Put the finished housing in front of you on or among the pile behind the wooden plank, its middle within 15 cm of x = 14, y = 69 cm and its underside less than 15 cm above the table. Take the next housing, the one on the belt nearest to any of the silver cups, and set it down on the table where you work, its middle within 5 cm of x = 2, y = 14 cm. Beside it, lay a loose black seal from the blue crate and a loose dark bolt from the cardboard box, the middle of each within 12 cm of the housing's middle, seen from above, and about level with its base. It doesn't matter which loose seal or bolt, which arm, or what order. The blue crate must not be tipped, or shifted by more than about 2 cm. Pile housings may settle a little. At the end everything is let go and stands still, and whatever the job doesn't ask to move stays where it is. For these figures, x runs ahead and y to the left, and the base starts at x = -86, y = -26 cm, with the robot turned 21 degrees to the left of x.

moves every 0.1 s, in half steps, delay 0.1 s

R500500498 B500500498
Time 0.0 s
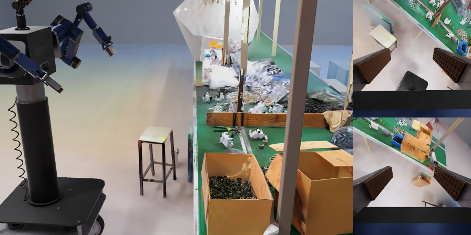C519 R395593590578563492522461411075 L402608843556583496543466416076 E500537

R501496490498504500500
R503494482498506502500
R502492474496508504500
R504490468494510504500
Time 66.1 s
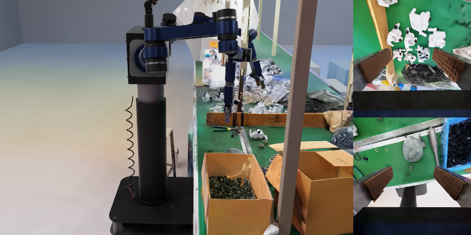C519 R564662695501600501476501403074 L634658832532595497486508599074 E500537

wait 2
R518502493
R559508476502500500500
R603516453504500500500
R626522430504502500500
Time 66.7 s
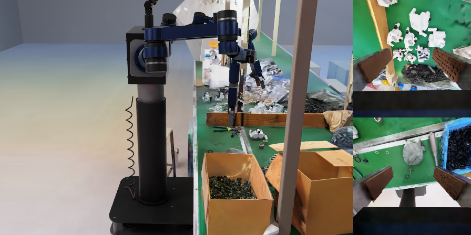C519 R575664691500600503479503402074 L634658832532595497486508599074 E500537

R614524422504504498500
R574516442
R529506473
R506502494
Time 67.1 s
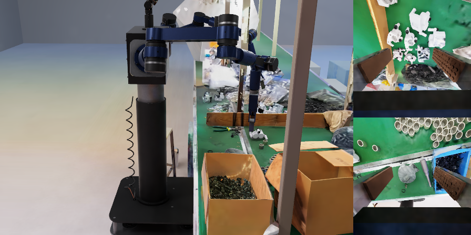C519 R592667678502600504476505403074 L634658832532595497486508599074 E500537

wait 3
B502505506
B505509511
B507512516
B508515519
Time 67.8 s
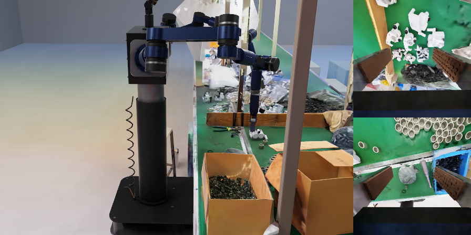C519 R593667681502600504477505403075 L633658835532595498484508598074 E500537

B508515520
B508516521
B508516521
B509516521
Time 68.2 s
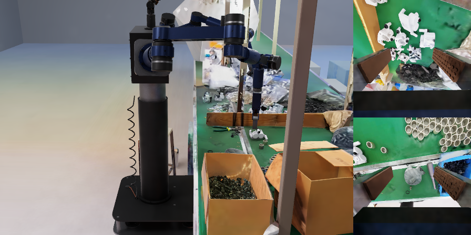C519 R597667690501600504481505402075 L631658845532595499481508598074 E500537

B509515521
B509515521
B509515520
B509515520
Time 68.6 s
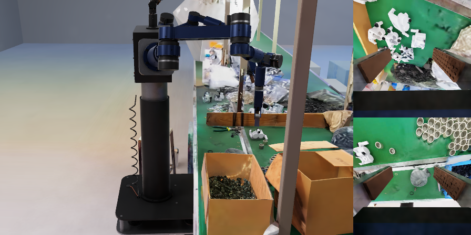C519 R601667698501600505485505401075 L629658855532595500477508597074 E500537

B509515520
B508515521
B508515521
B508515521
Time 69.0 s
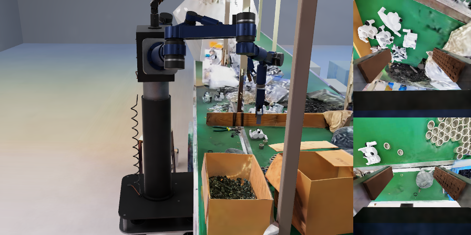C519 R604667707501600505489505401075 L626658864532595502473508596074 E500537

B509516521
B509516521
B509516521
B509515520
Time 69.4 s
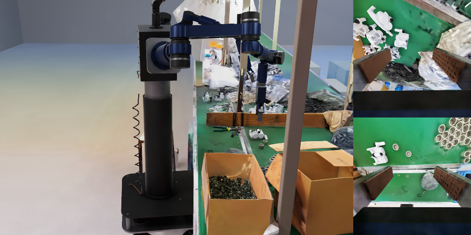C519 R607667716501600505493505400075 L623658874532595503469508595074 E500537

B509515520
B509515520
B508515521
B508515521
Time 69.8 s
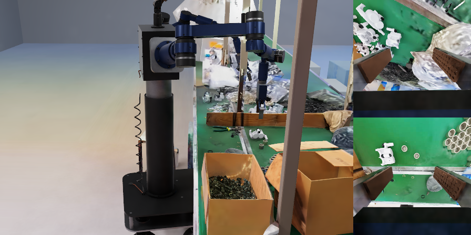C519 R609667725501600505496505400075 L619658884532595504466508594074 E500537

B508515521
B509515521
B509515521
B509515520
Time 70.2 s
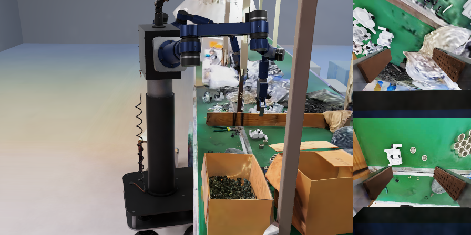C519 R612667734501600505500505400075 L615658893532595505462508592074 E500537

B509515520
B509515520
B509515521
B509515521
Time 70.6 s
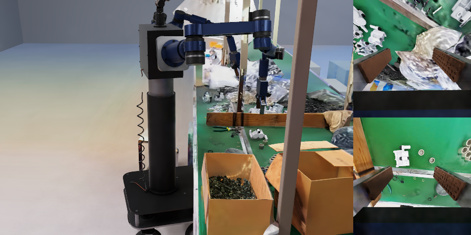C519 R613667743500600505504505400075 L611658902532595507459508591074 E500537

B509515521
B507511515
B505508509
hold
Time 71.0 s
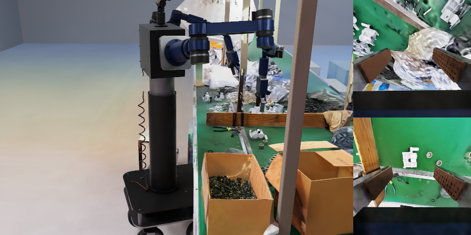C519 R615667752500600505507505400075 L607658910531595508456508589074 E500537

hold
hold
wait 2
R506556508
R508662515
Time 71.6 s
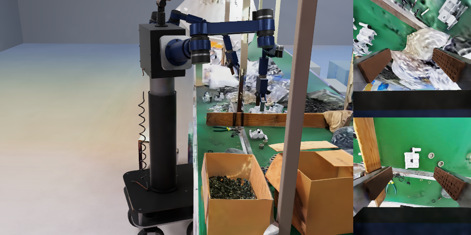C519 R616671753501600505508505400075 L606658911531595508455508589074 E500537

R493686508
R484600499
R494522500
hold
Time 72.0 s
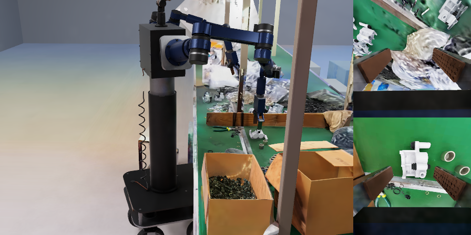C519 R614695755500600505509505400075 L607658911531595508455508589074 E500537

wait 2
R502512499
R507522498
R507524498
R504516499
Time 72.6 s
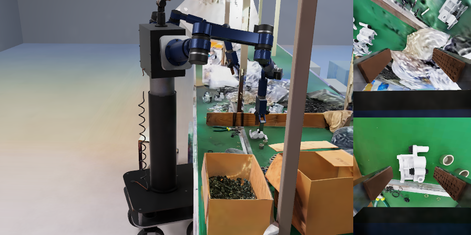C519 R617698754500600505508505400075 L607658911531595508455508589074 E500537

R502516499
R500518500
R498518501
R499516502
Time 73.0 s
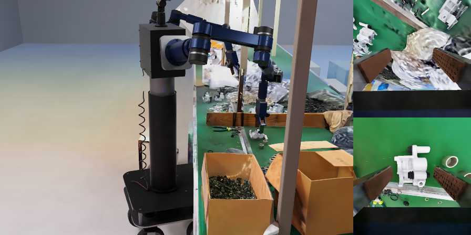C519 R617701754500600505508505400075 L607658911531595508455508589074 E500537

R500516500
R498514499
R500512500
R499510502
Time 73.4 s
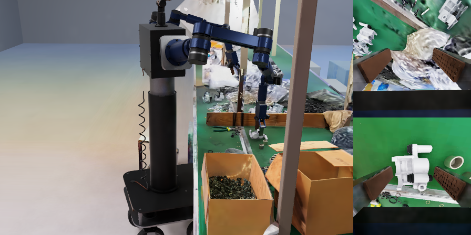C519 R617704754500600505508505400075 L607658911531595508455508589074 E500537

R498510501
R500510500
R500508500
R500506500
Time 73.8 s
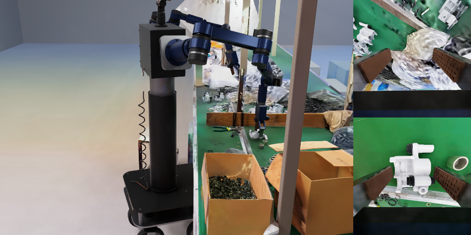C519 R617706754500600505508505400075 L607658911531595508455508589074 E500537

R500506500
R500506500
R500506500
R500506500
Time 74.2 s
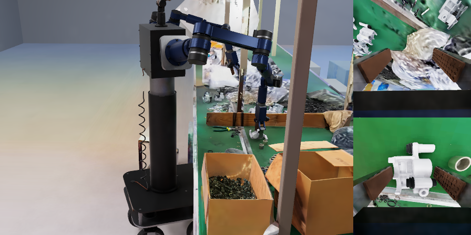C519 R617707754500600505508505400075 L607658911531595508455508589074 E500537

R500504500
R499504502
R499506502
R498506499
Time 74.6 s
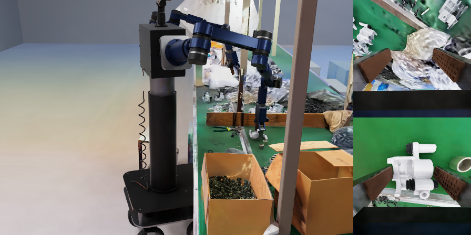C519 R617708755500600505508505400075 L607658911531595508455508589074 E500537

R500504500
R500504500
R500506500
R500506500
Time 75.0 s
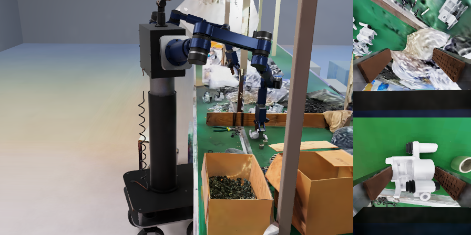C519 R617709755500600505508505400075 L607658911531595508455508589074 E500537

R500502500500500500460
R500500500500500500460
R500500500500500500460
R498500501500500500460
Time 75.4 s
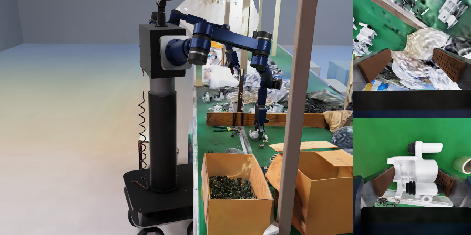C519 R617709755500600505508505400065 L606658911531595508455508589074 E500537

R500500500500500500460
R500500500500500500460
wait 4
R498492499
R491474495
